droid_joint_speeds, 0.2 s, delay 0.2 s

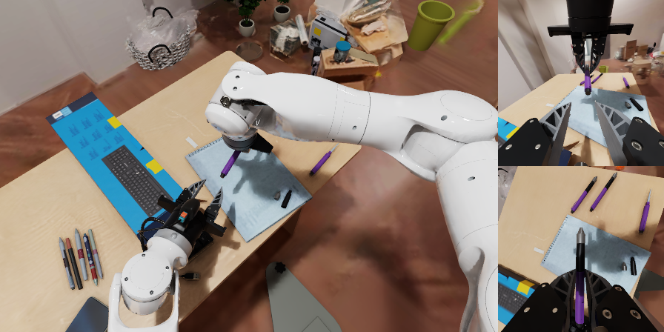R joints -22 -41 17 -91 150 -19 -87, 499 -251 146, 25 -18 -95, -91 -39 -16, 14. L joints 75 -81 -55 -89 0 14 -31, 467 -147 131, 47 -84 -27, -88 -43 -18, 36. Camera 155 2 763, 40 -34 -85, -64 -77 0

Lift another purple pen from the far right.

[0.34, -0.09, -0.52, -0.14, 0.24, -0.42, 0.11, 1.00, 0.00, 0.00, 0.00, 0.00, 0.00, 0.00, 0.00, 0.56]
